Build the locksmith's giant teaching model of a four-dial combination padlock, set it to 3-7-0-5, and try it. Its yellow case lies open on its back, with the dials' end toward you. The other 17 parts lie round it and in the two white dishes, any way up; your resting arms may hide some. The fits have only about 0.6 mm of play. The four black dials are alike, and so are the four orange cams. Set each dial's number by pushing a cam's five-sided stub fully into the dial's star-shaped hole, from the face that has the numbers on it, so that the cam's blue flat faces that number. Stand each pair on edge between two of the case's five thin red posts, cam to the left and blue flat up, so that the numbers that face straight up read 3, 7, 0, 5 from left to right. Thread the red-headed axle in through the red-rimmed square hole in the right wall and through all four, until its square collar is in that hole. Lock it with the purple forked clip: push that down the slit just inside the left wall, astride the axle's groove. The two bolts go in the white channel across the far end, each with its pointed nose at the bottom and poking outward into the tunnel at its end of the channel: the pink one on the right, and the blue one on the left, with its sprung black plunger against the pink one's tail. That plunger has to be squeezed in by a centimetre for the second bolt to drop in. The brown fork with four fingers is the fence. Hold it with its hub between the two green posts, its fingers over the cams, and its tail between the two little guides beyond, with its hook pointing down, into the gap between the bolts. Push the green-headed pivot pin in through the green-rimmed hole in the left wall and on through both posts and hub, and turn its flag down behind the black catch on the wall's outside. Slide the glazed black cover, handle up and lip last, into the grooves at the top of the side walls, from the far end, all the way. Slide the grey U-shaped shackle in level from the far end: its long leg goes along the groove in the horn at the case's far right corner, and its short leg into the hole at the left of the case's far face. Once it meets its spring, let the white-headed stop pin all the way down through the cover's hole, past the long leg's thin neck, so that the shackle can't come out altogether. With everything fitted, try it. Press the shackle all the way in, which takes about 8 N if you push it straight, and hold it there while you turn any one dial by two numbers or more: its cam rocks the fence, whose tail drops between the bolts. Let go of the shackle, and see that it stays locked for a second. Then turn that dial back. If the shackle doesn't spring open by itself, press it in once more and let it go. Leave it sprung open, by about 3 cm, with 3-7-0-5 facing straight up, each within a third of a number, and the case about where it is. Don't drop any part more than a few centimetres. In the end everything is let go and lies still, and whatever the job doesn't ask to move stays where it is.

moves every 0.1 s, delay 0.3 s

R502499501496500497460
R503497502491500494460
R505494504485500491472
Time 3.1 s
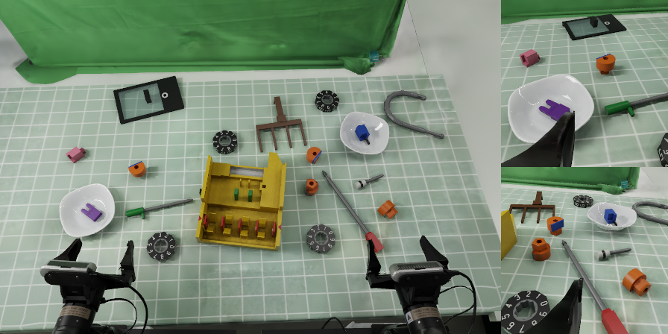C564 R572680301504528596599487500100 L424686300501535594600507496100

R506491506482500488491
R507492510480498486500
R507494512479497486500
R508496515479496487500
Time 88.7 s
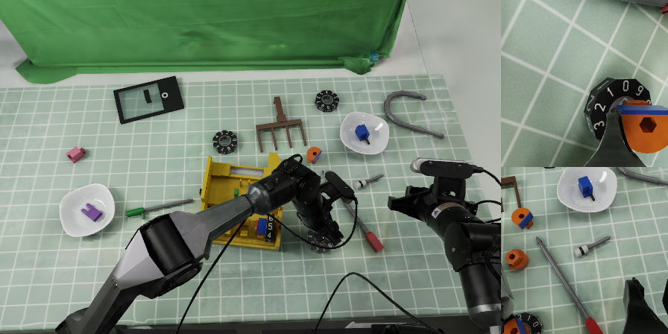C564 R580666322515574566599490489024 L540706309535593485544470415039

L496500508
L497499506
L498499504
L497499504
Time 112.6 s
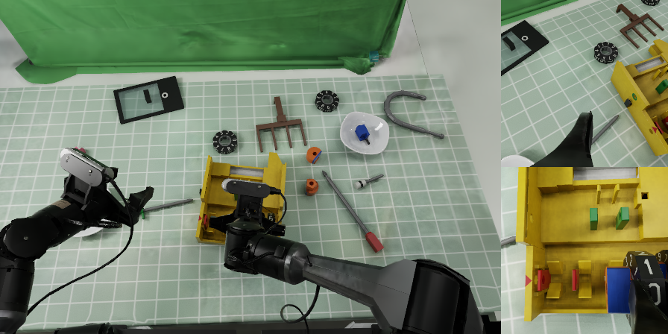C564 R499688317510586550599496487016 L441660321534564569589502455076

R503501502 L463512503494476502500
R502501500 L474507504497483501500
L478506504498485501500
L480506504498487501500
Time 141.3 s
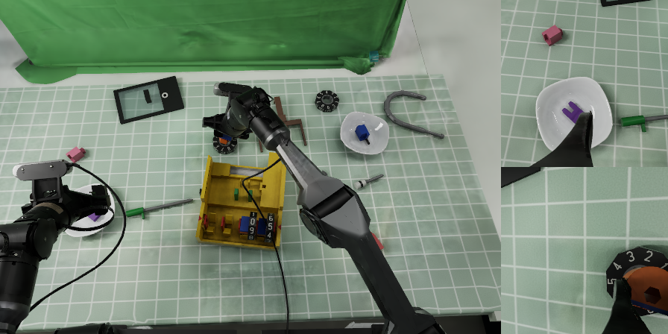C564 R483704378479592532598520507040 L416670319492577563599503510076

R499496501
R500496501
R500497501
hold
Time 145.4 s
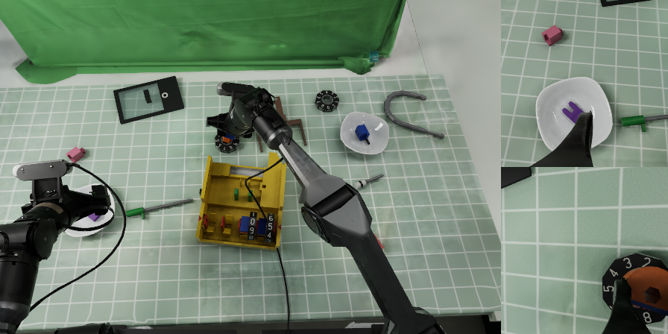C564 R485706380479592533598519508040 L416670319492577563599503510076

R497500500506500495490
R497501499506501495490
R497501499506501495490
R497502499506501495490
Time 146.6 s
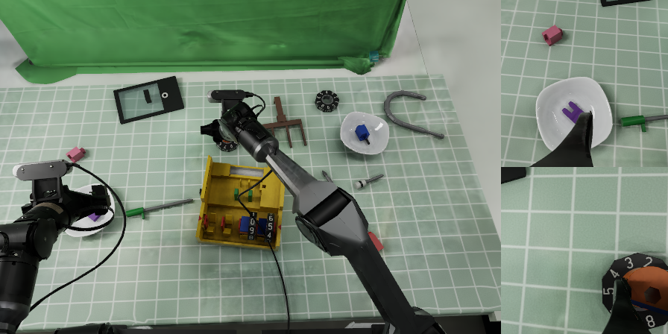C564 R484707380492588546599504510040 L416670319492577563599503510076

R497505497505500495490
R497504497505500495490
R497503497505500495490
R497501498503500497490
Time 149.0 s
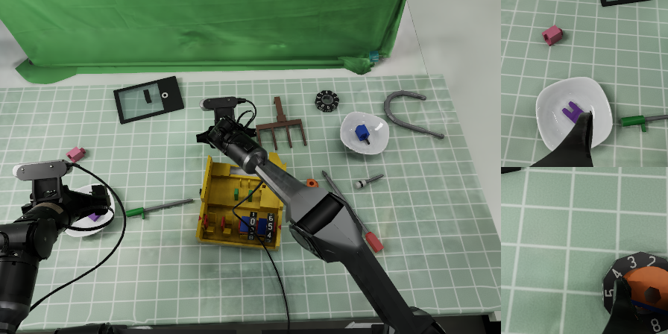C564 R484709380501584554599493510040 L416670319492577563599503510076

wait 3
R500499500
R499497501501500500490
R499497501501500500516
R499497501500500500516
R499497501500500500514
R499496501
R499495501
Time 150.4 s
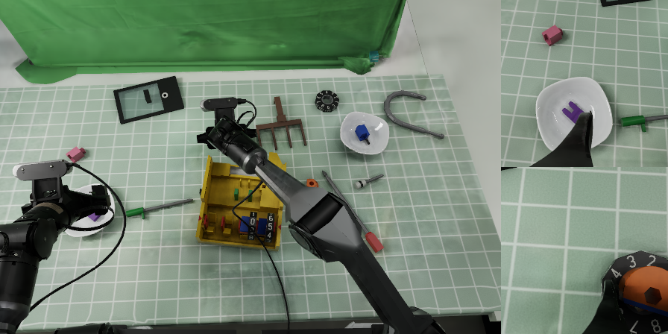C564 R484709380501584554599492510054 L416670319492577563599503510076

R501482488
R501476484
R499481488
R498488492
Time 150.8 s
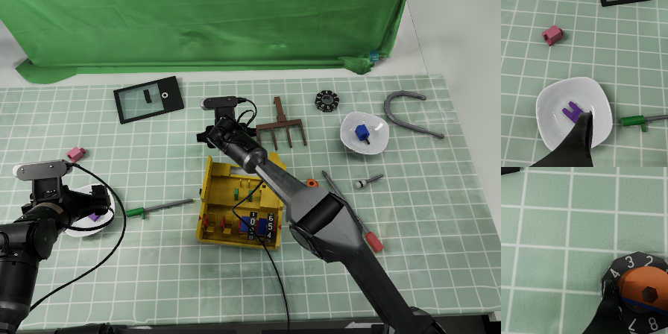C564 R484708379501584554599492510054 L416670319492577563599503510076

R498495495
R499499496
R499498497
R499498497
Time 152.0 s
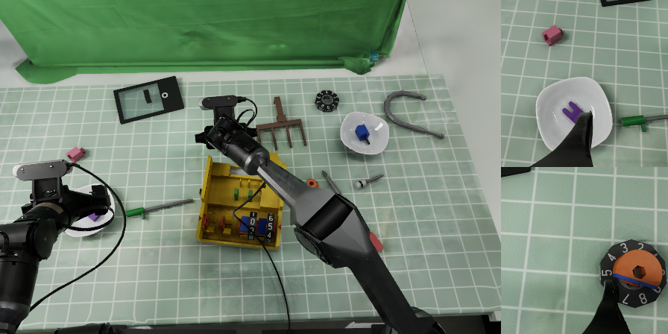C564 R484702376501584554599492510054 L416670319492577563599503510076

R524492489501501500500 L522496518497506500505
R533488485502502501500 L530496525496508501500
R536486486504503501500 L533498527495509501500
R536486486504503501500 L532501526495508501500
R536486485503503501500 L532504526494508501500
R537487484503503501500 L533505526495509502500
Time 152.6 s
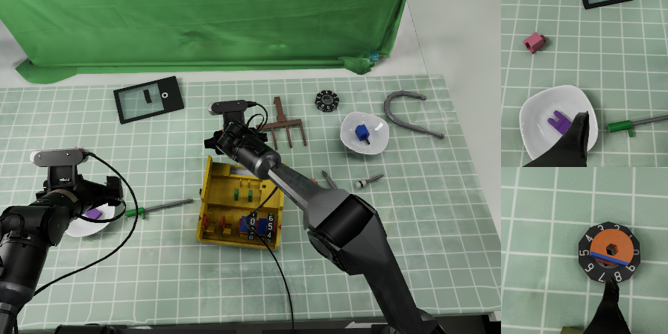C564 R493699370502584554599491509054 L424669326497580560600504501081

R538487484502503501500 L534506527495509502500
R538487484502503501500 L533508527495509502500
R538487483502502500500 L533510526495509501500
R538487483503502500500 L533511526495509501500
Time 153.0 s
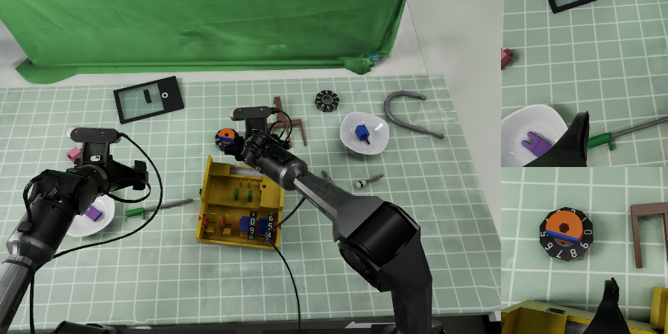C564 R505694363504582556599491506054 L436672335501584555599505490081

R538487483503502500500 L533513525495509501500
R538488483502503500500 L534513525495509501500
R538488482502503500500 L534515524494509501500
R538488482502503500500 L534516524494510501500
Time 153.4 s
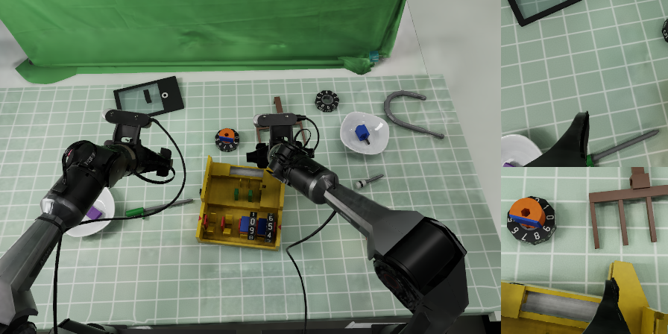C564 R518690356506581558599491504054 L446677344505587550598506480081

R538487482502503500500 L533517523494510501500
R538487482502502500500 L533518522495509500500
R537488482502502500500 L532519522495509500500
R537488482502502499500 L532519522495509500500
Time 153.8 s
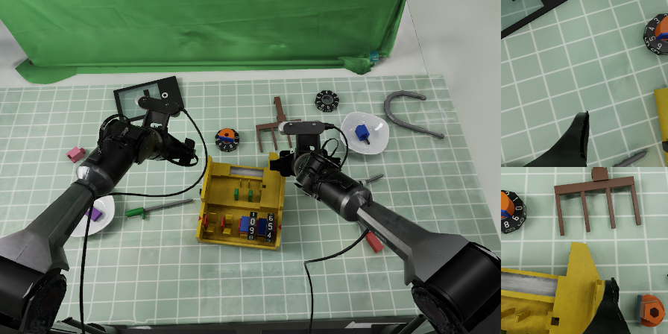C564 R529685350507580560600490500054 L455682352508589545596506471081

R537488481 L532520522495509501500
R525493488 L522513513496506500500
R525494487500501500500 L521514512496506500500
R528493484500502500500 L522516514496506500500
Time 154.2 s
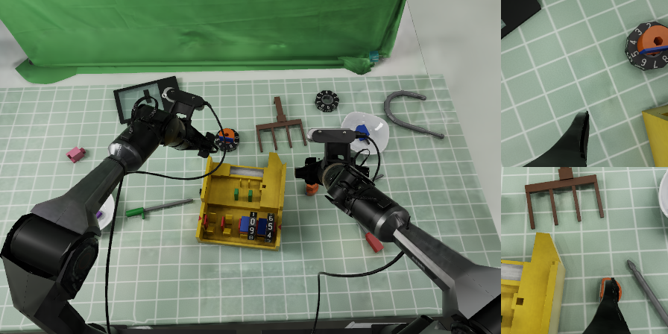C564 R543680343510578562599490497054 L466690361512592538592505460081

R534491481501503500500 L527519518496508500500
R525494486 L521514511496506500500
R526494486 L517512508497505500500
R529493483499502500500 L515511508497504500500
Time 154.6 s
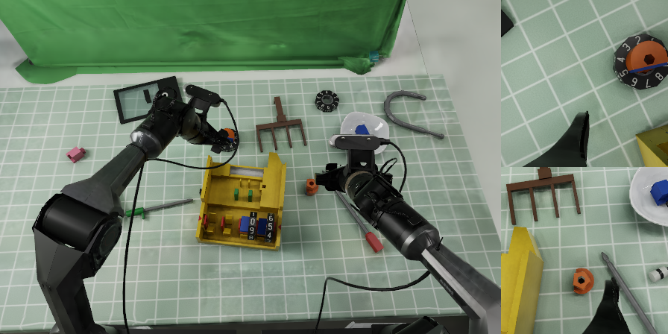C564 R551677339511577563599490495054 L472696366513593535589504455081

R535491480500502499500 L517513510497505500500
R525495485 L513509505498504500500
R524495485 L508503501498503500500
R525494485499502500500 L505498499
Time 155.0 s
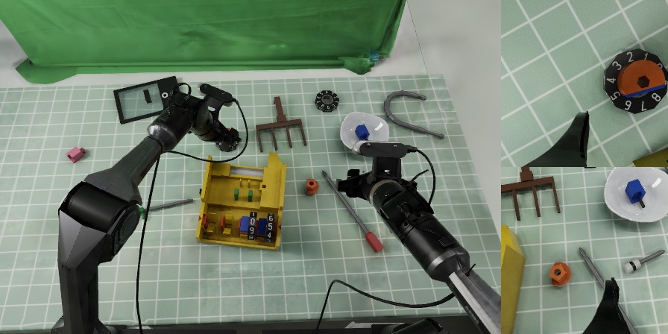C564 R562672333512575565599490492054 L478702371514594531587503450081

R526493484 L503495499
R523495486 L503496498
R515498490499500500500 L503497498
R511499492 L502497499
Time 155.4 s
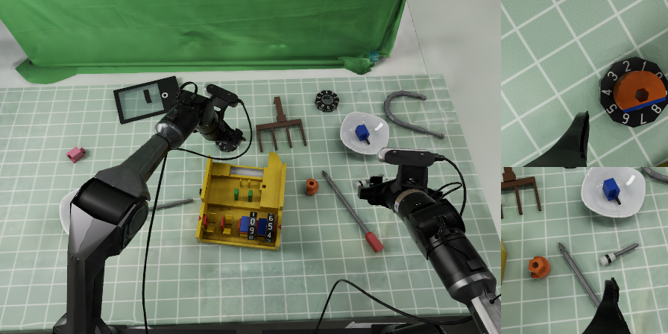C564 R571669328514575565599490490054 L479704371514595529586503449081

R510499493499501501500 L502497499
R510499493
R508499494
R507499495
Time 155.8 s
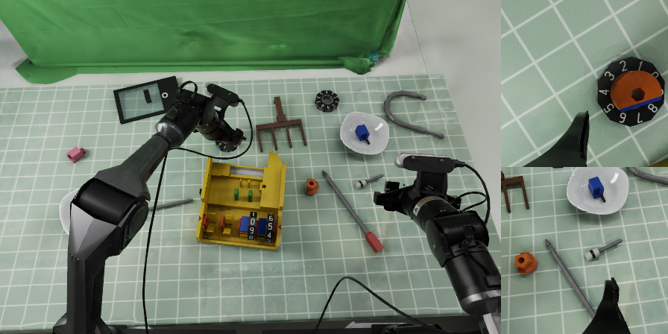C564 R576667325515574565599489490054 L480704371515595528585502448081

R506499496500500500500
R506499496
R506499496
R503500498
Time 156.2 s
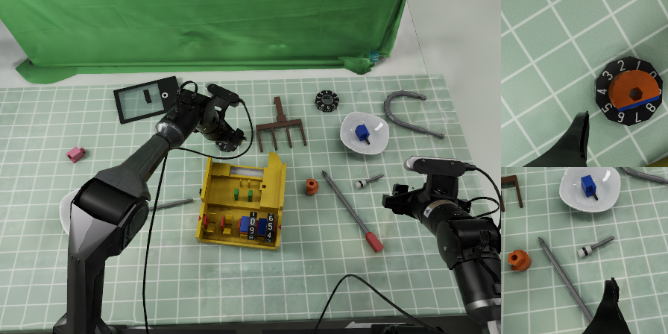C564 R579666323515574565599489489054 L480704371515595528585502448081

hold
hold
hold
hold
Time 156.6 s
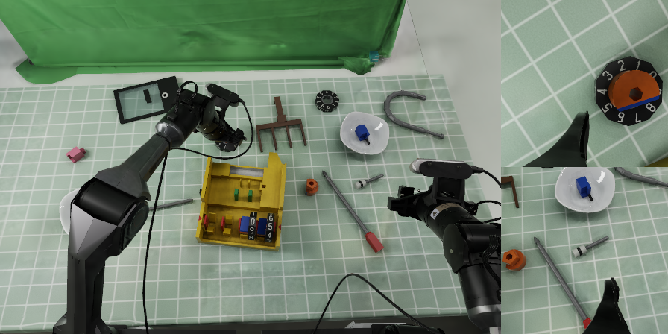C564 R580666322516574566599489489054 L480704371515595528585502448081

hold
hold
hold
hold
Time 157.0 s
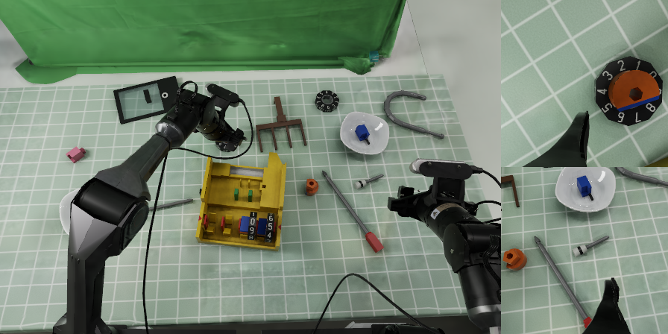C564 R580666322515574566599489489054 L480704371515595528585502448081

L501506503
L503511506501499499500
L504517508
L505522509
L504521508
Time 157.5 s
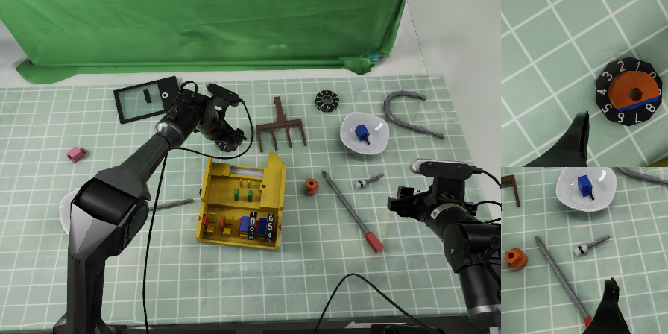C564 R580666322515574565599489489054 L480704371515595529585502448081

L503515506
L503512505
L503511505
L504512505
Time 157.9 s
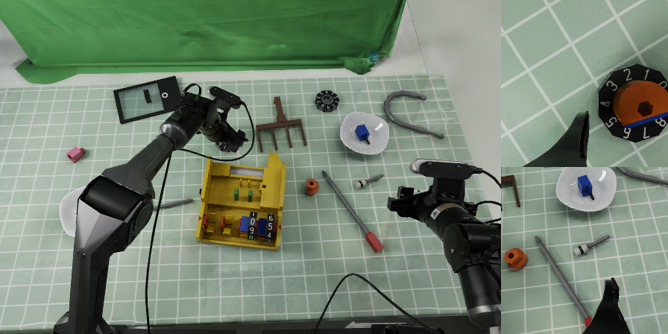C564 R580666322515574565599489489054 L481709373515595528585502448081

L504513505
L503513505
L503513505
L502510504
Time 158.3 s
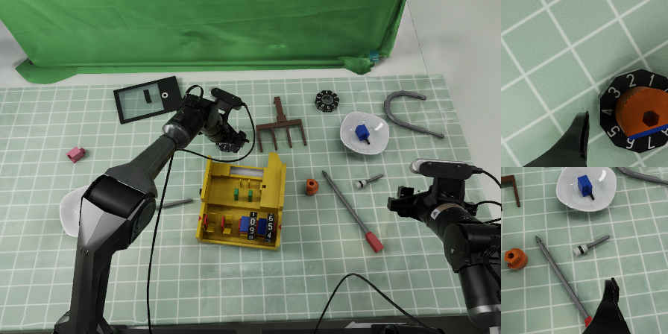C564 R580666322515574565599489489054 L482711374515595529585502448081

L502507503
L501505502
L501505502
L501505502
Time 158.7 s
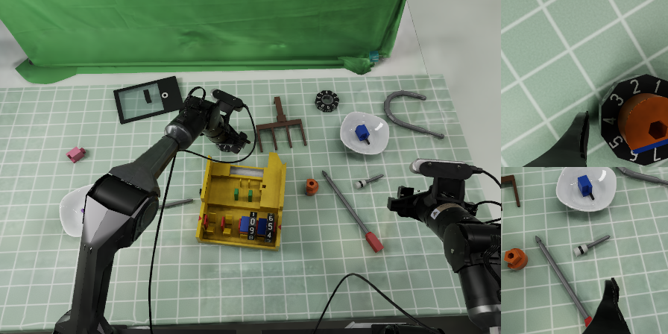C564 R580666322515574565599489489054 L482713374515595529585502448081

L501505502
L501504501501500500460
L501503501501500500460
L500502500500500500460
L499502499500500500460
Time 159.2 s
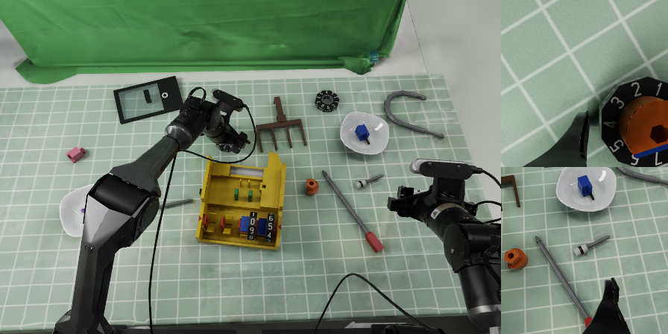C564 R580666322515574566599489489054 L483714375515594529585502448067

L499502499500500500460
L499502499499500500460
L499502499
L499502499
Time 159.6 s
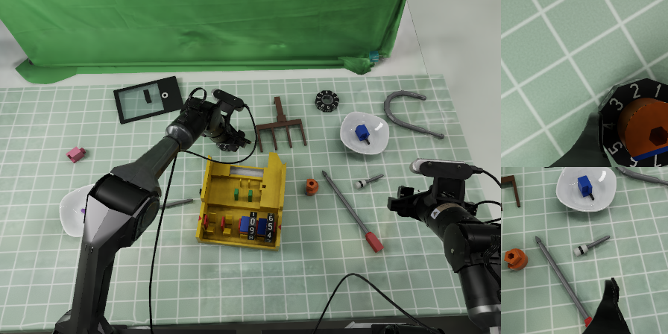C564 R580666322515574566599489489054 L483714375516594530585502448063

L499502499
L499502499
L499502499
L499502499
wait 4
R495499500500497497476 L499492498
R490498499500493493476 L499483497499499500490
R483497499500488489486 L501471493497495497490
R481497498500485485500 L503459490497492493490
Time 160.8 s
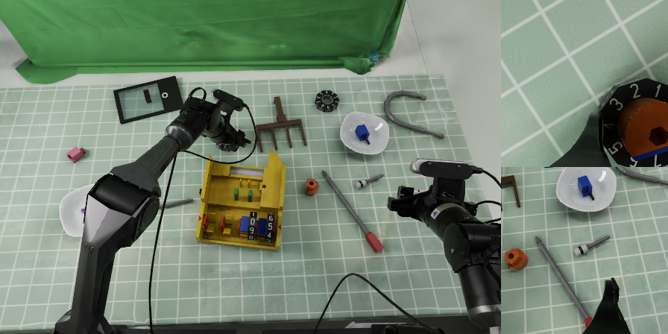C564 R580666322515574566599489490044 L483714375516594530586502448063

R479495498501484483500 L507452487496488487490
R479494498502484483500 L511450487497485484490
R480494498502484483500 L511455483495483482490
R480494497502484483500 L510459480493482482490
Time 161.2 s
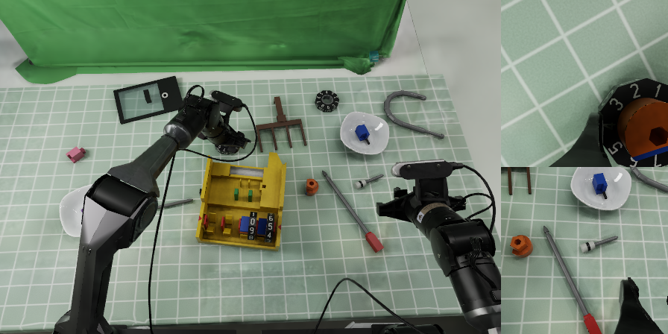C564 R573666322514573567597478504031 L483710371517595524588497452063

R480494497502483483500 L509461478491483482490
R480494498502483483500 L509461478491483483490
R480494499502483482500 L509461477491483483490
R479494499502484482500 L509462477490483483490
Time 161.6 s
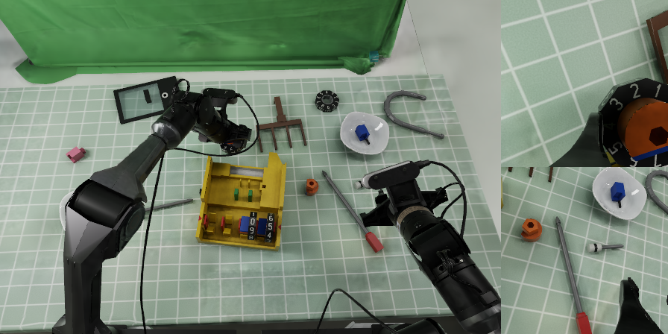C564 R564665321514570570587458525031 L488699364531593520593475473063

R479494499502484482500 L509463476489484483490
R479495500502484482500 L508464476489484483490
R479495500502484482500 L508465475488484484490
R479495500502483482500 L507465474488484484490
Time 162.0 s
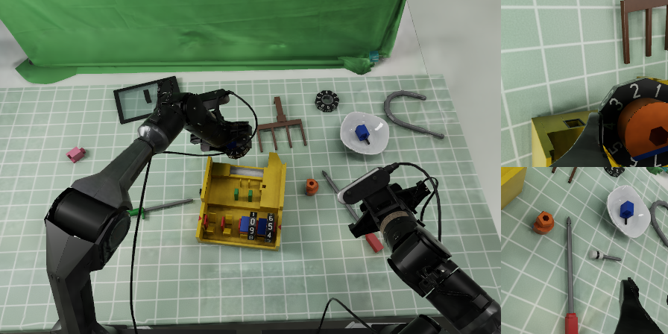C564 R556663320511566575572443540031 L492691355543589515590457495063

R479495500502482482500 L507466474487485485490
R479494500502482481500 L506467474487485485490
R479495500502482481500 L506468474486486485490
R478494500502483481500 L505469473486486485490
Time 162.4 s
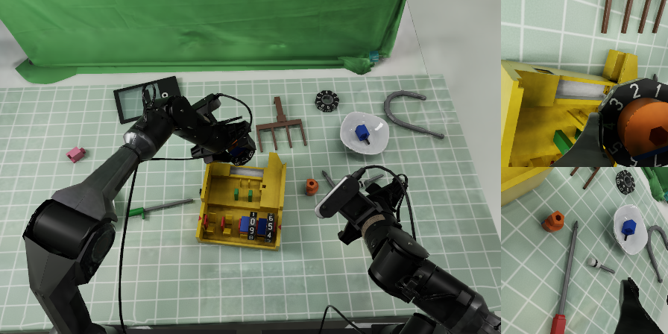C564 R549662320509564577555433550030 L494684347553584511583446515063

R478494500502483481500 L505470473485486485490
R478494500502483481500 L504471473485486485490
R479495500502482481500 L504472473484487486490
R479495499502482482500 L503473473484487486490
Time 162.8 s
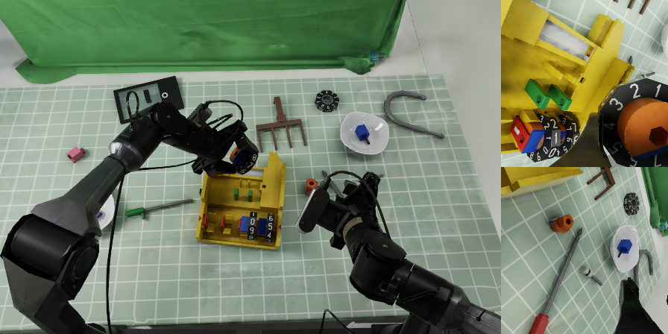C564 R539661319504562578525424559030 L497676338565576507567439542063

R478494499502482482500 L503475473483488487490
R478494500503482482500 L502477473483488487490
R478494500503483481500 L502480476485490489490
R478494500503483481500 L501482479487491490490
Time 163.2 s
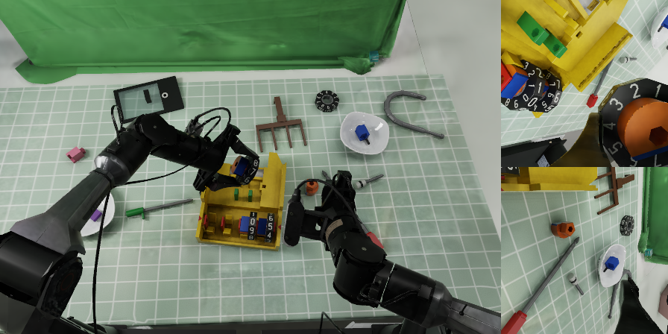C564 R531661318500561579498421561030 L499671329574567504551441563063

R478494500502482481500 L501484487492495493490
R478494499502482482500 L500486493497498496490
R478494499502482482500 L500488497
R477495499502482482500 L500489497
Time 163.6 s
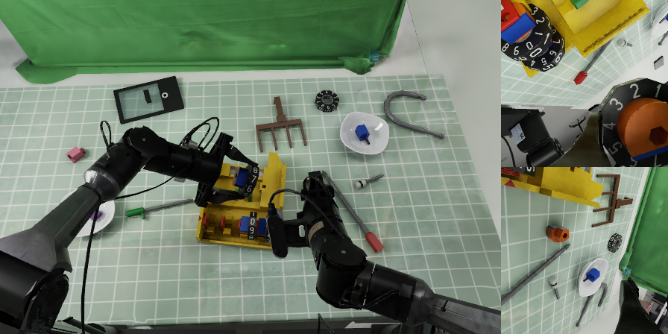C564 R524660318495561579472423557030 L500668322579561501538449577063

R477495499502482482500 L500489497
R478495499502482481500 L500489497
R478495498502482481500 L500491498
R478496498502483482500 L500494499
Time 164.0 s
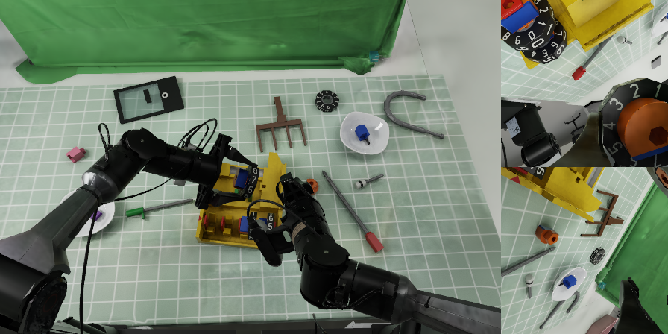C564 R516659317490562578447430548030 L500667322580560501537449578063

R477496497502483482500 L500496500
R479497497502483483500 L500497501
R485498498501488487500 L500498501
R488499498501490489500 L500498501
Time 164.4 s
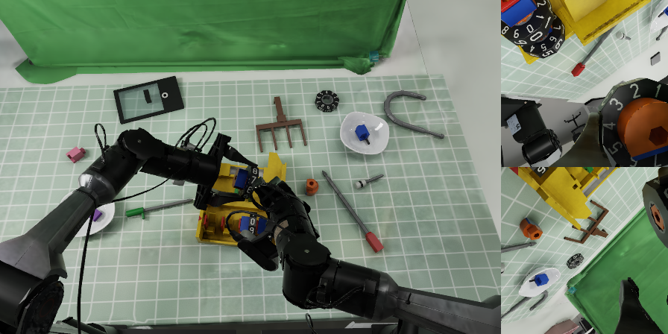C564 R509657317487563577426442534030 L499665321580560501537448577063

R489499498500491491500
R489499497500491491500
R490499497500492491500
R494500497501495494500
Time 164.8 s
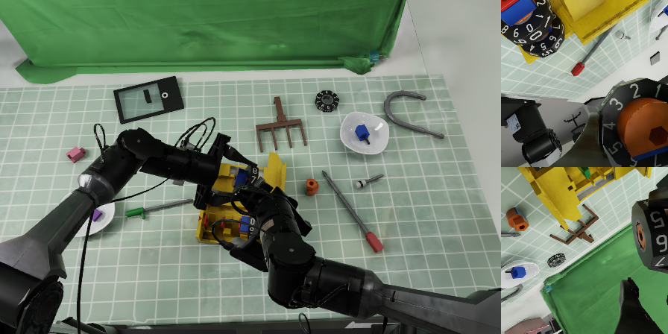C564 R504657316484564576416452523030 L499665321580559501537448577063

R495500498501495494500
R494500498501495494500
R492498498501494493500
R494499498500495494500
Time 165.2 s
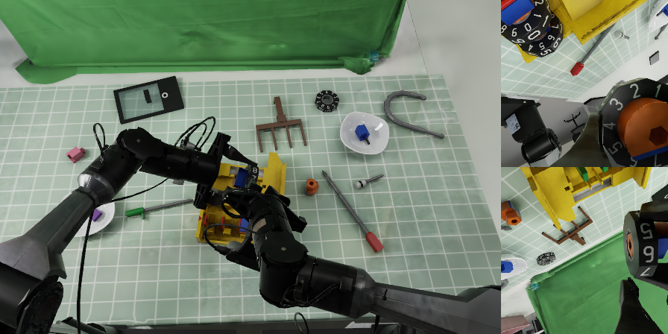C564 R502657316483565574411458517030 L499665322581559502537448577063

R497500498500497496500
R499501498
hold
hold
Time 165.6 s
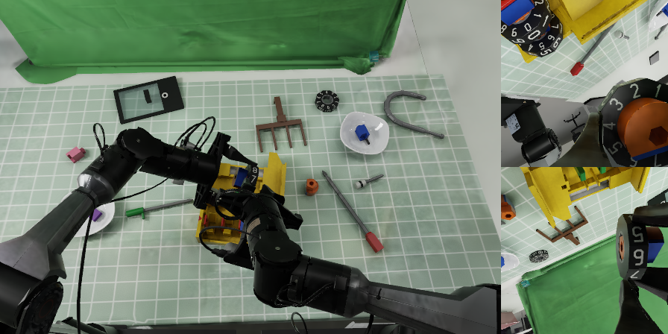C564 R500656316483565574408462512030 L499665322581559502537448577063

hold
hold
hold
hold
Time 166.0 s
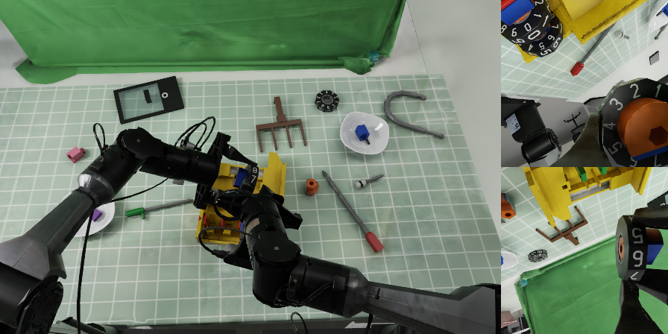C564 R500656316483566574408463511030 L499665322581559502537448577063

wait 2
R500504506
R499508512
R499508511
R499509512501500501500
R499509511
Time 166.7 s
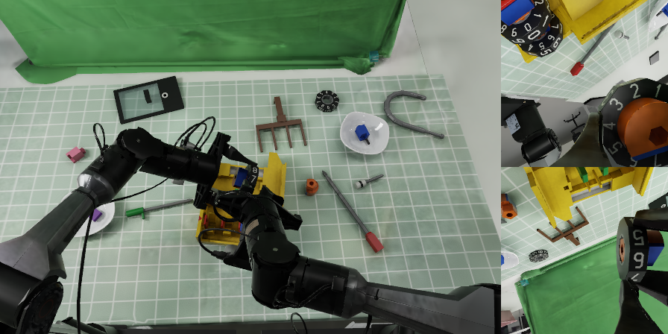C564 R500657316484566573407464511030 L499665322581559502537448577063

R499510511
R499508511
R500507509
R501507509
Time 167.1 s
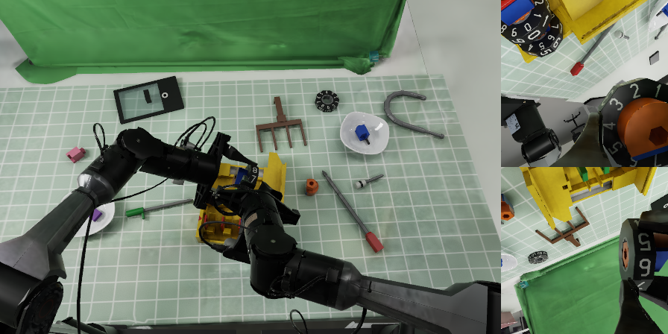C564 R499659319484566574408464512030 L499665322581559502537448577063

R501508509
R500507509
R500505506
R500503504
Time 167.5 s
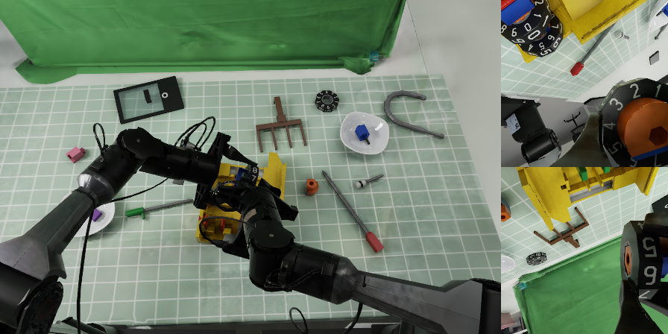C564 R499661321484566574408464512030 L499665322581559502537448577063

R501502503
R501502503
R501502503
R501502503
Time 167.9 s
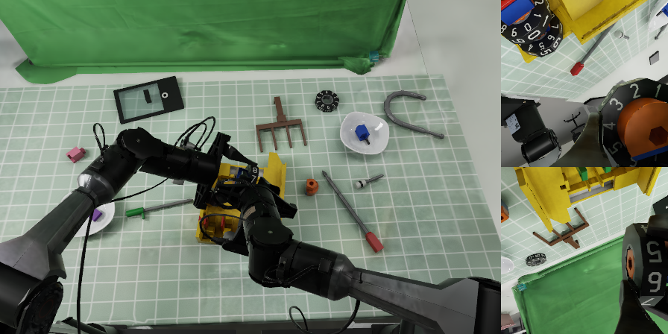C564 R499662322484566574408464512030 L499665322581559502537448577063

R501502502501500500470
R501502501500500500470
R501501500500500500484
R500500500500500500485
R500500500500500500485
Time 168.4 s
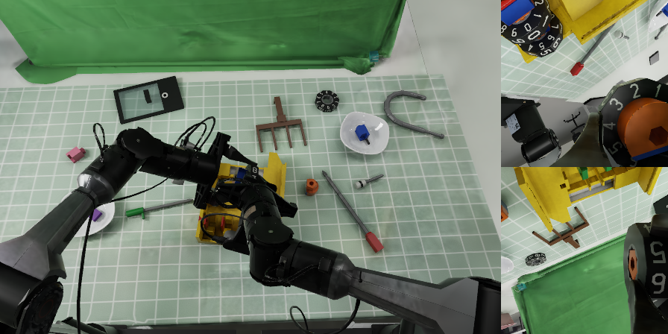C564 R499662323483565574408464512016 L499665322581559502537448577063

R500500500500500500485
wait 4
L500500500500500500514
L500500500500500500514
L500500500500500500512
hold
L500502500
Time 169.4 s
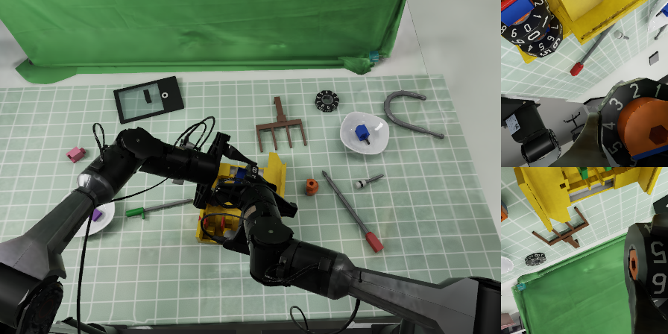C564 R499663323484565574407464512016 L499664322581559502536448577075

hold
L496499500
L491495500
L484489499
L478484499501499500500
L475484499
L475486499
